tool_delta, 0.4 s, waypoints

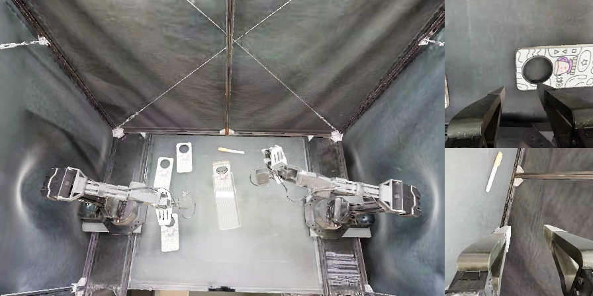R 175 979 417, -43 64 64, -24 -76 60, 40. L -240 1162 228, 4 100 -1, 13 -1 -99, 40. Camera 1255, 0 91 42, 100 0 0

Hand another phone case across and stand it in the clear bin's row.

R500500500500500500501 L490502513501497501501
